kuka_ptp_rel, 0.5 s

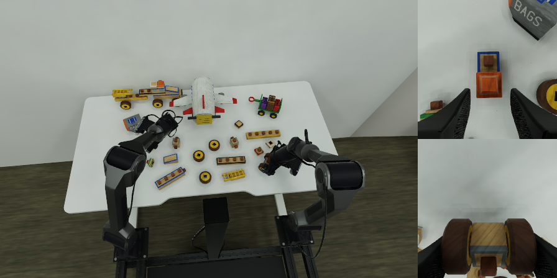R joints -2 93 -36 34 31 97, 266 -255 48, 19 28 -94, -80 60 2, 75. L joints -26 119 -81 36 62 -111, 402 239 69, 20 46 -87, 92 -40 0, 43. Camera -145 19 1007, 50 -3 -87, -7 -100 -1

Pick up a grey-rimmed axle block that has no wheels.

R: PTP_REL {A1 0.26, A2 3.18, A3 -0.33, A4 0.53, A5 -4.06, A6 5.32}
R: GRIP(34.4)
L: GRIP(43.8)
